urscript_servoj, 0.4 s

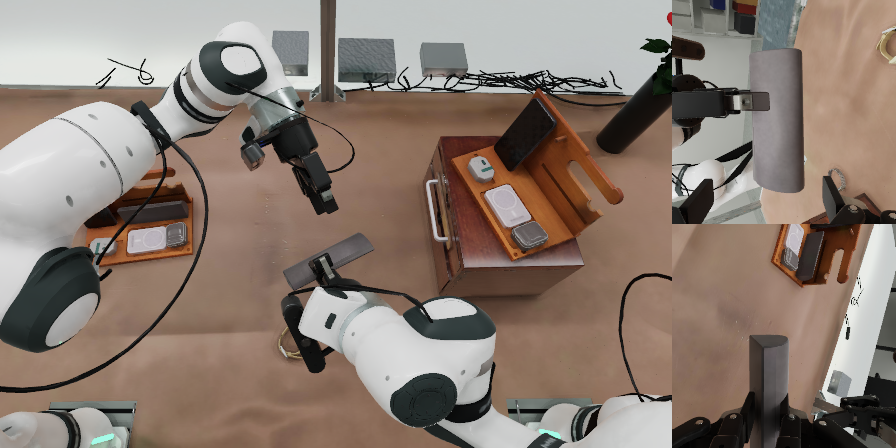R joints -5 -27 72 -138 -30 165 -19, 274 18 318, 66 34 -67, 58 33 75, 24. L joints -47 34 19 -77 -63 74 -144, 371 0 355, -76 -43 -49, 44 20 -87, 88. Camera 14 7 1021, 45 -3 -89, -1 -100 2
servoj([-0.0949, -0.4669, 1.2522, -2.4135, -0.5245, 2.8711, -0.3385]) # right
rq_move(186) # right
servoj([-0.8124, 0.5851, 0.3338, -1.3442, -1.1006, 1.2943, -2.5115]) # left
rq_move(0) # left

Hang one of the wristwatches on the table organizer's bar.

servoj([0.1322, -0.5823, 1.0648, -2.5311, -0.3871, 2.7168, -0.2894]) # right
rq_move(255) # right
servoj([-0.7650, 0.8399, 0.3372, -0.8966, -0.9084, 1.1242, -2.3447]) # left
